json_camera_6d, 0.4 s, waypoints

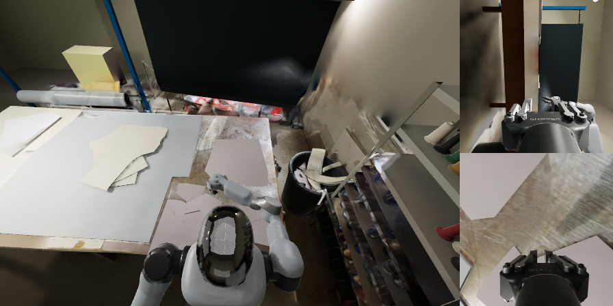R -142 293 1369, -21 42 88, 50 82 -27, 14. L -371 693 1049, 13 -74 66, 3 -66 -75, 39. Camera 1260, 3 -66 -75
{"right": {"position": [-0.142, 0.293, 1.369], "rotation": [0.843, -0.382, 0.379, 0.496, 0.824, -0.272], "gripper": 0.014}, "left": {"position": [-0.371, 0.693, 1.049], "rotation": [-0.992, -0.113, 0.063, 0.029, -0.664, -0.747], "gripper": 0.039}}

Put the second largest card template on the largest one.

{"right": {"position": [-0.056, 0.257, 1.325], "rotation": [0.853, -0.368, 0.369, 0.480, 0.831, -0.280], "gripper": 0.015}, "left": {"position": [-0.374, 0.648, 1.089], "rotation": [-0.982, -0.159, 0.103, 0.029, -0.664, -0.747], "gripper": 0.037}}
